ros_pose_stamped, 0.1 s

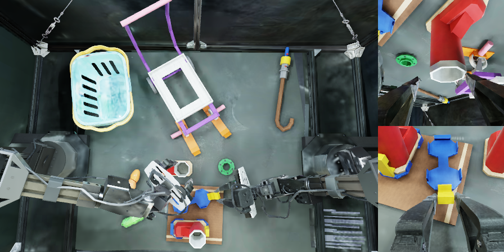R -109 -82 49, -22 84 -50, 97 26 1, 22. L -32 39 127, 29 -33 -90, 71 70 -3, 59. Camera 3 7 866, 15 2 -99, 1 -100 -1
right_pose: {position: {x: -0.1086, y: -0.0818, z: 0.0486}, orientation: {x: -0.526, y: -0.687, z: -0.307, w: 0.395}}
right_gripper: {position: 0.0218}
left_pose: {position: {x: -0.0320, y: 0.0394, z: 0.1271}, orientation: {x: 0.371, y: 0.900, z: -0.102, w: 0.203}}
left_gripper: {position: 0.0585}

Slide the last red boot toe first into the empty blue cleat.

right_pose: {position: {x: -0.1086, y: -0.0816, z: 0.0485}, orientation: {x: -0.526, y: -0.687, z: -0.308, w: 0.396}}
right_gripper: {position: 0.0000}
left_pose: {position: {x: -0.0280, y: 0.0430, z: 0.1068}, orientation: {x: 0.374, y: 0.902, z: -0.086, w: 0.197}}
left_gripper: {position: 0.0594}
